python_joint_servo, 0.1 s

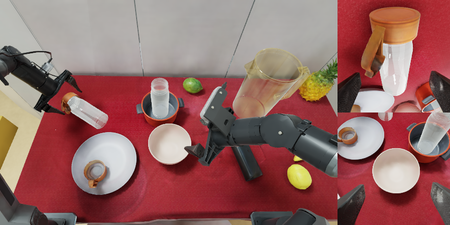R joints 33 70 -41 31 33 -50, 228 -91 215, 32 56 -76, 86 -50 0, 90. L joints 19 126 -93 -26 68 -25, 418 345 99, 4 -38 -92, 81 -53 26, 93. Camera -2 -1 702, 53 -2 -85, -1 -100 2
right.servo_j([0.575, 1.230, -0.715, 0.533, 0.571, -0.873])
right.gripper.move(0.090)
left.servo_j([0.337, 2.205, -1.619, -0.449, 1.181, -0.444])
left.gripper.move(0.093)

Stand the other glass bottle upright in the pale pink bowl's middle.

left.servo_j([0.304, 2.252, -1.565, -0.471, 1.073, -0.419])
left.gripper.move(0.094)
